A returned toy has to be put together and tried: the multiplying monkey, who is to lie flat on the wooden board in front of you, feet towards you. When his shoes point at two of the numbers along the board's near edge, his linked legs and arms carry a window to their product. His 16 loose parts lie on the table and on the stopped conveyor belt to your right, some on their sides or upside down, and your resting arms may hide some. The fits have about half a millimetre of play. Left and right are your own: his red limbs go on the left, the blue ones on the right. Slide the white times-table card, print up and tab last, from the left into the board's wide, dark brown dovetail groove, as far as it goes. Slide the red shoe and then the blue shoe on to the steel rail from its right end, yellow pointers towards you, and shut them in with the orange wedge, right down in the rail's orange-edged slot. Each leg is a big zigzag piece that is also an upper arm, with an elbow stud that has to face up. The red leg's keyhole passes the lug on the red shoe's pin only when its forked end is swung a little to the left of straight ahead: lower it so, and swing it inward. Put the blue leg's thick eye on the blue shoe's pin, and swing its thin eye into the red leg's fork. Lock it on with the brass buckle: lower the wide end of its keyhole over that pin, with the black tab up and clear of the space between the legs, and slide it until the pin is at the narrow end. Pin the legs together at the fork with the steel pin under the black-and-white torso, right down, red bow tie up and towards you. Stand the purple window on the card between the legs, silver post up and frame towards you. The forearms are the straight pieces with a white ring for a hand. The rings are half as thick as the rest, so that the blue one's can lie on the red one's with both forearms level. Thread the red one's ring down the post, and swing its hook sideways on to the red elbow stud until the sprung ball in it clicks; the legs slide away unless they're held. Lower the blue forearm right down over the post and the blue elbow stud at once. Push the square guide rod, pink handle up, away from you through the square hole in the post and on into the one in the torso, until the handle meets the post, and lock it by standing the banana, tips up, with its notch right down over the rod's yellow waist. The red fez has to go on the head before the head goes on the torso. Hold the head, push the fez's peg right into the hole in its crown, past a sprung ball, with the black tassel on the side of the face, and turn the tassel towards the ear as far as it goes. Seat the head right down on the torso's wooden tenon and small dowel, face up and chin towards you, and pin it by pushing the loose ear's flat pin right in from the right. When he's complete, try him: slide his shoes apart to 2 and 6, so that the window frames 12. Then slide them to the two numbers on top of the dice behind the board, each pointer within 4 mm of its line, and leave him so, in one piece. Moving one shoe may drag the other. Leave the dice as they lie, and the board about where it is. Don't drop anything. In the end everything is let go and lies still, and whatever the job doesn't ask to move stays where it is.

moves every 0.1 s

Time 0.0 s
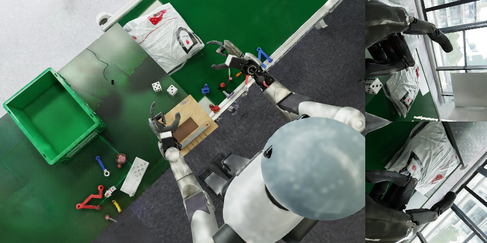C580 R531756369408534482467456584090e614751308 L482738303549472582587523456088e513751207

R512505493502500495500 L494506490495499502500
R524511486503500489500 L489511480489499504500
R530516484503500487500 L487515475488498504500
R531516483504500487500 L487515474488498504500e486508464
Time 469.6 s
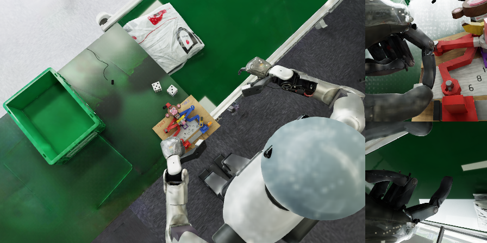C580 R573778350477597500432484572053e663738312 L497790272516598507538500407000e494752179

R505498505
R505498504501502501500
R505498504e502501495
R503499502
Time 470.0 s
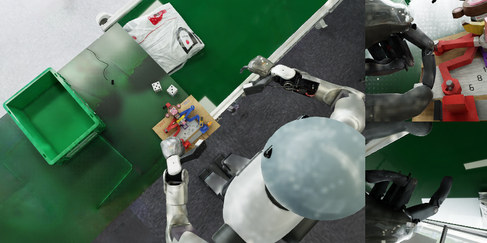C580 R575778352477597502434483573053e664738312 L497790272516598507538500407000e494752179

hold
hold
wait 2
L500508500
L500517501
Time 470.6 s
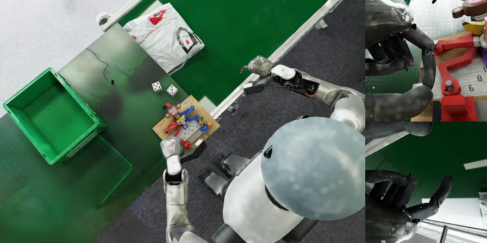C580 R575778352476597502434483573053e664738311 L496792272516598508538501407000e494752179

L501521500
L502519501
L505510504
L507503506
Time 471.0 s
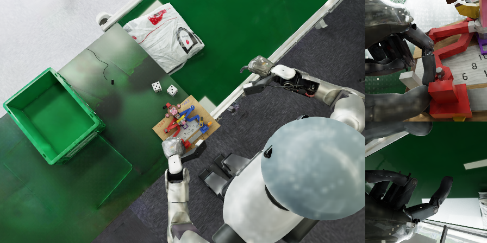C580 R575778352476597502434483573053e664738311 L498797273517598507538500407000e496753181

L507500508
L507500507
L506500506
L504500504
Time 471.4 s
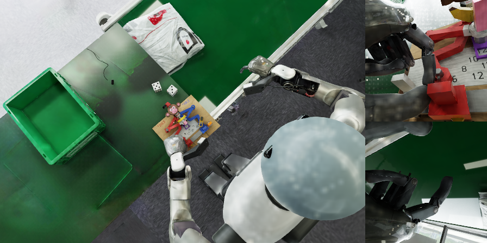C580 R575778352476597502434483573053e664738311 L500797275516598507538500407000e497753183

L504500504
L504500504
L505500505
L505500505
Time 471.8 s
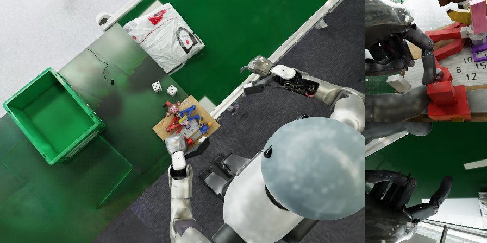C580 R575778352476597502434483573053e664738311 L502798277516598507538500407000e498753184

L504499504
L502500502
hold
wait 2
L502500502
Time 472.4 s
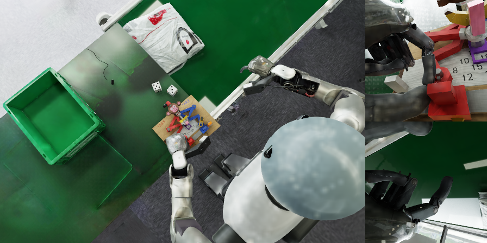C580 R575778352476597502434483573053e664738311 L502798277516598507538500407000e498753185

L503500502
L502500501
hold
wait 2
L500485499499502501500
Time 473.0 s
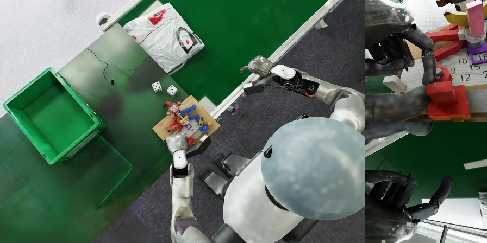C580 R575778352476597502434483573053e664738311 L503797277516598506537500407000e498753185

L499469498499503501500
L503472502499508504500
L509485504497513507500
L514492505496515508514
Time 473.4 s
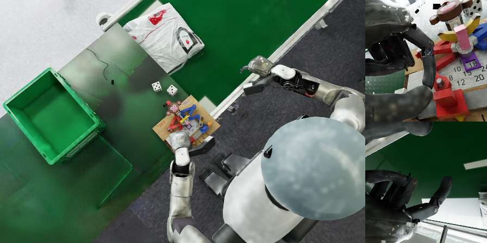C580 R575778352476597502434483573053e664738311 L507789277511599500523497403001e495752188

L514494506497515509508
L514495507497516508516
L514495507497516508515
L513495507497515509523
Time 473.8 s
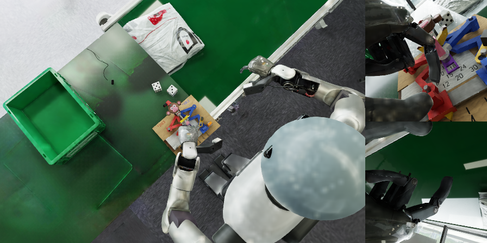C580 R575778352476597502434483573054e664738311 L514787280498600494501494400019e490749196

L514496506496515508517
L512496506496514507526
L509496506498512506521
L504497504499507504511
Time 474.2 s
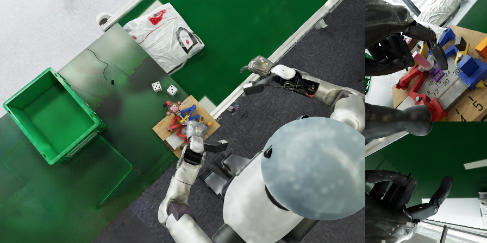C580 R575778352476597502434483573054e664738311 L519786281488599491483489402046e488746204

L503498503499505504521
L505499502498506504521
L505498502498506503511
L501498502499503502500
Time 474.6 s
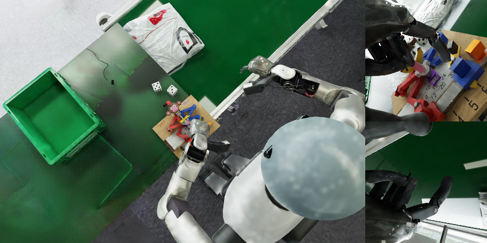C580 R575778352476597502434483573054e664738311 L521785282483598489475485404064e487744207

L501499502500502502521
L503500502499504503521
L504499502499505503511
L503498503499505503500
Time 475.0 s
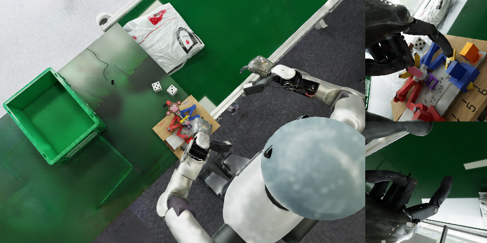C580 R575778352476597502434483573054e664738311 L523785282480597489470483406082e487743210

L501499501499502502500
L499499501
hold
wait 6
L499509499
